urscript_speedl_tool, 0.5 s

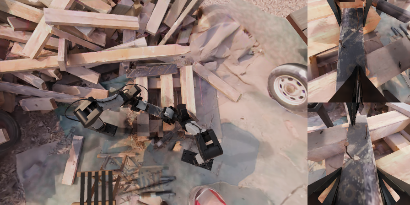R 79 1154 161, -71 65 27, 36 0 93, 75. L -65 1132 201, 59 77 -24, -37 -1 -93, 3. Camera 1168, 0 98 21, 100 0 0

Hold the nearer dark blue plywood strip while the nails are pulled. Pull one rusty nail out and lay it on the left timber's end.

speedl(in_tool([-0.040, -0.013, 0.007, 0.02, -0.10, 0.06]), a=5) # right
rq_move(166) # right
speedl(in_tool([0.059, -0.016, -0.050, 0.01, 0.00, -0.01]), a=5) # left
rq_move(255) # left
